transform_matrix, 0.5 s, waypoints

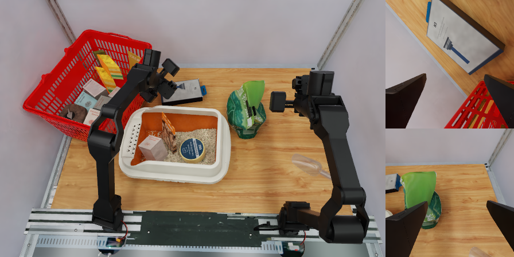R 354 -309 271, 75 -1 -67, -2 -100 0, 86. L 541 147 135, 59 -23 -78, -49 66 -57, 85. Camera -158 2 945, 50 3 -86, 2 -100 -2
right matrix: 0.665 -0.021 0.746 0.354 -0.017 -1.000 -0.013 -0.309 0.747 -0.004 -0.665 0.271; gripper: 0.086
left matrix: -0.642 -0.489 0.590 0.541 -0.713 0.664 -0.226 0.147 -0.281 -0.566 -0.775 0.135; gripper: 0.085

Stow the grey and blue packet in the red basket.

right matrix: 0.645 -0.118 0.755 0.479 -0.362 -0.917 0.166 -0.196 0.673 -0.380 -0.634 0.294
left matrix: -0.656 -0.467 0.593 0.540 -0.692 0.686 -0.225 0.148 -0.301 -0.558 -0.773 0.136; gripper: 0.086
